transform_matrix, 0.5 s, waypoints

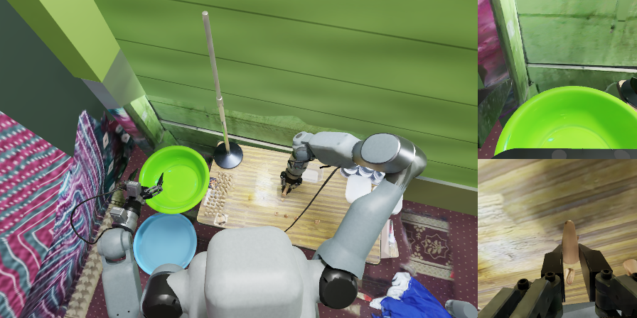R 342 -194 43, -34 18 -92, -45 -89 0, 15. L 418 343 234, 93 -24 -28, -24 -97 2, 101. Camera 40 12 1210, 38 -1 -93, -7 -100 -2
right matrix: 0.823 -0.452 -0.343 0.342 -0.416 -0.892 0.178 -0.194 -0.386 -0.004 -0.922 0.043; gripper: 0.015
left matrix: 0.276 -0.242 0.930 0.418 -0.047 -0.970 -0.239 0.343 0.960 0.022 -0.279 0.234; gripper: 0.101

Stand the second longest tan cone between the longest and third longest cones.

right matrix: 0.492 -0.846 -0.207 0.328 -0.797 -0.533 0.284 -0.203 -0.351 0.025 -0.936 0.048; gripper: 0.012
